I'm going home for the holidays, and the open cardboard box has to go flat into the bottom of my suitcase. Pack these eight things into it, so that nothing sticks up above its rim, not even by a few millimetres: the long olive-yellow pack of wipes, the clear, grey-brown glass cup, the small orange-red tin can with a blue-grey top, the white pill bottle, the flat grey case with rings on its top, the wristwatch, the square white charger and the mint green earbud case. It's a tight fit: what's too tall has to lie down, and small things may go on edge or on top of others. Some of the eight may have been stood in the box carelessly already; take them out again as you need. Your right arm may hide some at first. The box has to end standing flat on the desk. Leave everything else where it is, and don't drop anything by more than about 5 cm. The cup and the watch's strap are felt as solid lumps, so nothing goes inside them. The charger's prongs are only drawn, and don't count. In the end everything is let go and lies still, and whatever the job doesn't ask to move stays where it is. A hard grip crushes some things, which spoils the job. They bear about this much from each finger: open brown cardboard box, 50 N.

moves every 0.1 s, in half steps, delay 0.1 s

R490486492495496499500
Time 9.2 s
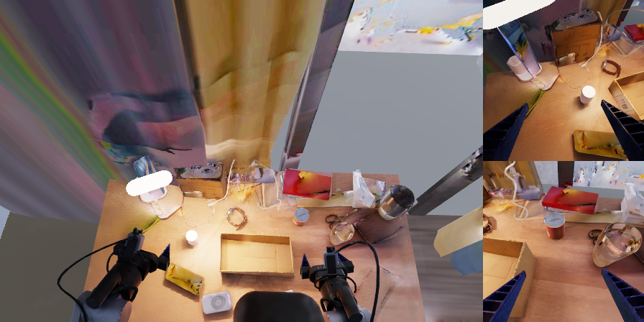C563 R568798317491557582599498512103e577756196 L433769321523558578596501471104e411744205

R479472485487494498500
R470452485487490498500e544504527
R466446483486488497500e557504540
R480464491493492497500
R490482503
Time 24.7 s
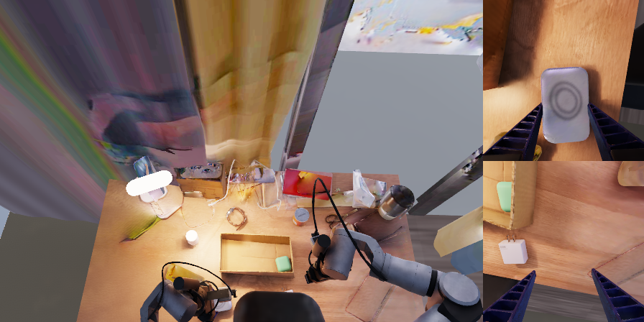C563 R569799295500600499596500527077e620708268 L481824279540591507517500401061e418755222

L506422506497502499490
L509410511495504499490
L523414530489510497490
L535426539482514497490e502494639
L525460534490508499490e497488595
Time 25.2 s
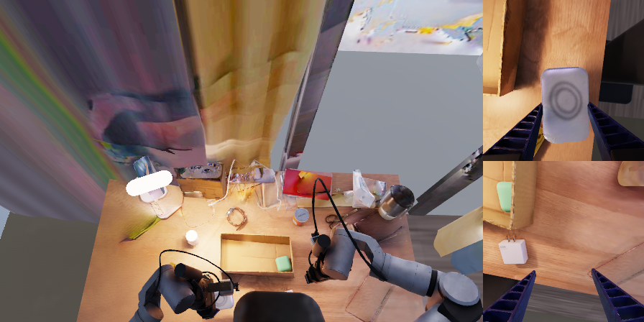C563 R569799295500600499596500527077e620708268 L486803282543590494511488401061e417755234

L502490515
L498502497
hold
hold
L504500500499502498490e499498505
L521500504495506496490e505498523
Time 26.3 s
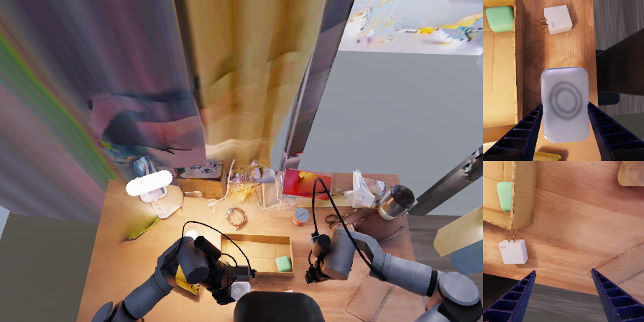C563 R569799295500600499596500527077e620708268 L501801286546586476494476403061e422749262

L561488538487514501490e544448604
L553486545489510505490e547438600
L546482556491506505490e549430592
L538478566495500508490e549426580
L528474574499494510490e548424567
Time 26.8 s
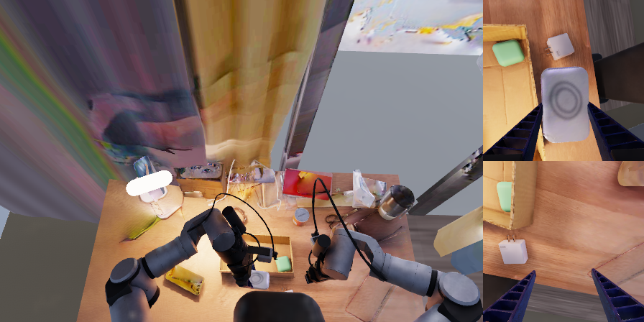C563 R569799295500600499596500527077e620708268 L514796298542583464487466407061e433735285

L523472573501492509490e542428554
L518472569504490507490e535438539
L511478557506492506490e527454526
L506486534502494503490e518472515
L504494514e509488506
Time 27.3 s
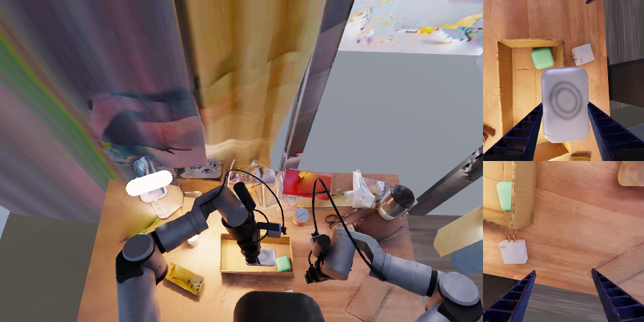C563 R569799295500600499596500527077e620708268 L518790312539586468496467406061e441722296

hold
hold
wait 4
L500512500
L500524500
L497532499
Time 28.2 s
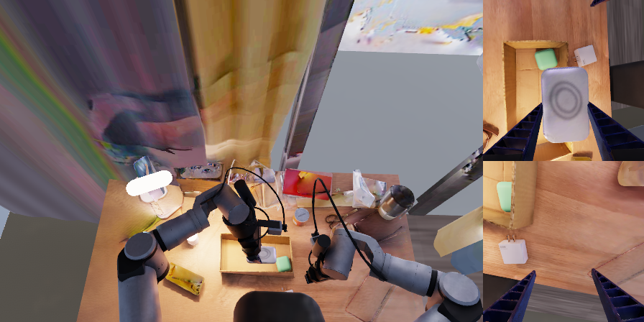C563 R569799295500600499596500527077e620708268 L519792313540586468496467406061e443721296

L498520501
L498520501
L498526501500502500490
L497532499
L498522501
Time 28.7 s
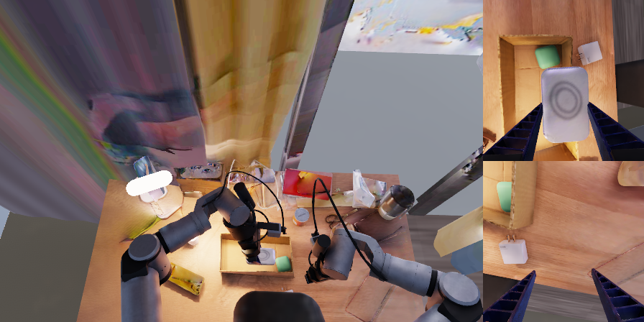C563 R569799295500600499596500527077e620708268 L519798313539586468495467406061e444724295

L498522501
L497526502
L496530500
L498530501
L500530500
